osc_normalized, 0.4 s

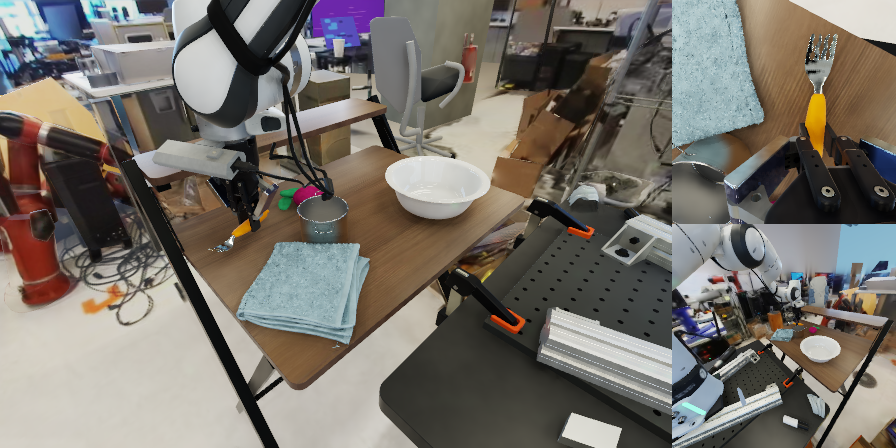R 686 275 42, -2 1 -100, 90 43 -1, 21. Camera 198 469 383, 63 -52 -57, -65 -76 -3

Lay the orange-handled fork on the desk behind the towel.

[0.000, -0.002, -0.131, 0.000, 0.000, 0.000, 0.99]
